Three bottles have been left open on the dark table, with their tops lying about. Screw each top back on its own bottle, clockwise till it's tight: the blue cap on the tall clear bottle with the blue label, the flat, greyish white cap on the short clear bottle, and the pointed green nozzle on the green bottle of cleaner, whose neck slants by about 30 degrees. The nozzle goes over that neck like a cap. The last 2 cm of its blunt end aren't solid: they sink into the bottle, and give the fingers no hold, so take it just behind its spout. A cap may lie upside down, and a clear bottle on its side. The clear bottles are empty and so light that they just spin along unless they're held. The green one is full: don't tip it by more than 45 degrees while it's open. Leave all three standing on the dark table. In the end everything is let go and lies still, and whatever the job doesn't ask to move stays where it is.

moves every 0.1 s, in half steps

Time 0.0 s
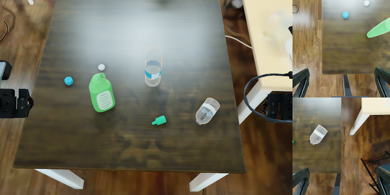C564 R588649316499590544600501499098 L411647317500589545600500499098

R493506509498490496460 L507506511504504498478
R484512518497482492460 L513512525505508493478
R460532543492456483472 L536528556516520484488
R439546563489434473492 L558538584525532475500
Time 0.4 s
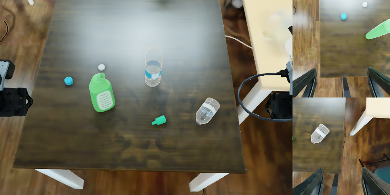C564 R584651319497591542599498511054 L413651320505589546600497496077

R416564574486414465500 L583554610536548466500
R404572577487404459500 L598552626548560459500
R395574568491400457500 L601552628557568455500
R390574560493398456500 L600546626565574455500
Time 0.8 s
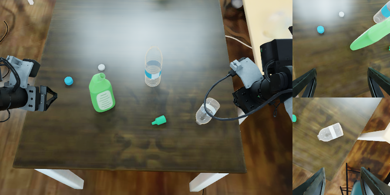C564 R566663330495595532581485557052 L424667334533578552594479471077

R387576551491402459500 L590538605574576456500
R384578545488404461500 L580528588580578455500
R381578537486408461500 L567524557586578456500
R379570533488412463500 L552520532590576458500
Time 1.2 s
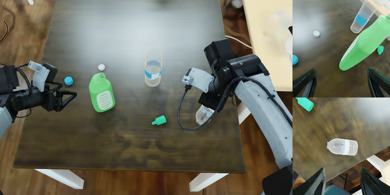C564 R546678337499598521540481590052 L435681345566553553573472437077

R381570519486416465500 L538514500590572462500
R382574507484420466500 L530504479591568464500
R388582492480422464500 L519488472579554471500
R391588482478424462500 L513478470566544479500
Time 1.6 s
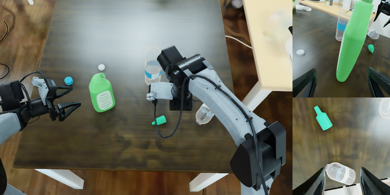C564 R523691339505599516497484599052 L438689343586524546550485415077

R408586468476430462500 L510468479549530487500
R421580462478436464500 L506470485533520492500
R454558463481452470500 L505480487519514494500
R477538470485466475500 L503490488511510495500
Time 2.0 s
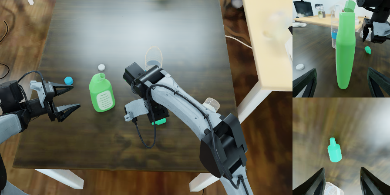C564 R508705335514598511465495594052 L439686342590515542542497409077

R500516480488480483500 L501492490507508493500
R512504485491488487500 L501494492503506494500
R517500488493494489500 L501496492501506494500
R517502488493496489500 L499498490499504494500
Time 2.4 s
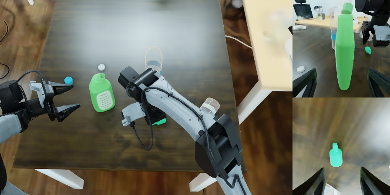C564 R506705334516598511460496592052 L439685342590514541542500409077

R517502488493496489500 L501498490499504494500
R517502488493496491500 L501498490499504494500
R515502488493496491500 L499498492499504494500
R515504488493498491500 L499496492499506494500
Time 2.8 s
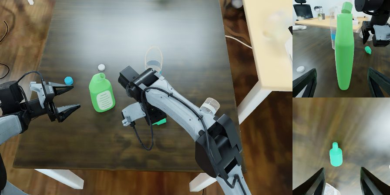C564 R507705334517598511460497592052 L439686342590514541542501409077

R515504488493498491500 L499496492497506494500
R515502488493498491500 L499496492497504494500
R515502488493498491500 L499494494499504494500
R515504488493498491500 L498494496499504494500
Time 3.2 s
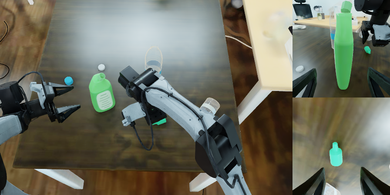C564 R507705334517598511460496591052 L439686341590514541542500409077

R515504488493498491500 L500494496499504494500
R515502488493498491500 L499494494499504494500
R515504488491498491500 L499494494499504494500
R515504488491498491500 L499496494499504494500
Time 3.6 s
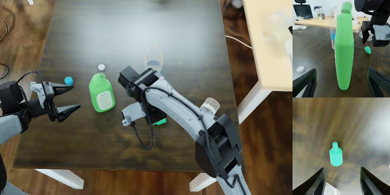C564 R507705334517598511460496591052 L439686341590514541542501409077

R515504488491498491500 L499496494499504494500
R515506488491498491500 L499496492497504494500
R515506486491498491500 L499498492497504494500
R513506489493498493500 L499498492497504494500
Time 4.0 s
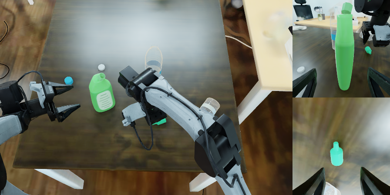C564 R507705334518598510460498591052 L439685342590513541542501409077

R511504489493498493500 L499498492497504494500
R511502491495498494500 L499498492497504494500
R511502491495498494500 L499498492497504494500
R511502491495498494500 L499498492497504494500
R511504491495498494500 L499498492497504494500
R511504491495498494500 L499498492497504494500
R511504491495498494500 L501500494497504494500
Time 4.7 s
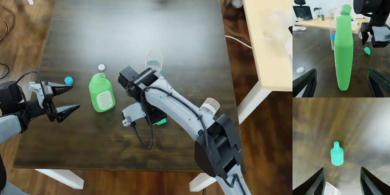C564 R507705334518598510459498591052 L439685341591512541541500409077

R511502491495498494500 L502502496
R511504491495498494500 L502502498
R509504491495498494500
R511504491495498494500
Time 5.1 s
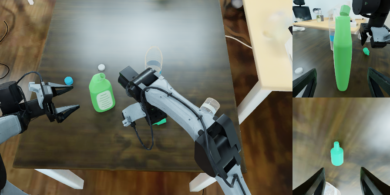C564 R507705334518598510459498591052 L439685341591511540540500408077

R511504491495500494500
R513524492495500494500 L531506511
R517544494495500494500 L563512521500498502500
R520558496495500494500 L582514531
R516558502 L585508541505492506500
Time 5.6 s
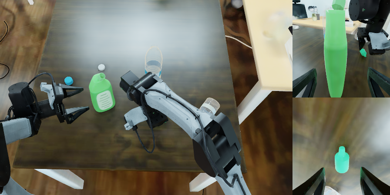C564 R509711332520598507459502591052 L449688341593512536536496407077

R511548509 L564500549507486505500
R511544509 L550498549507484505500
R509538507 L539498544506484503500
R509534507 L533496543506486503500
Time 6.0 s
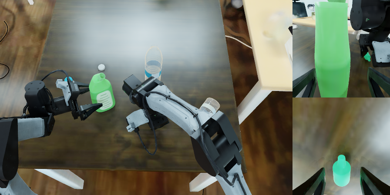C564 R510717333520598508459501591052 L458690345592513537538496408077

R509526505 L524492540508486503500
R510524503 L520490536508488503500
R512522499 L514486533510490503500
R512518499 L509484529510490503500
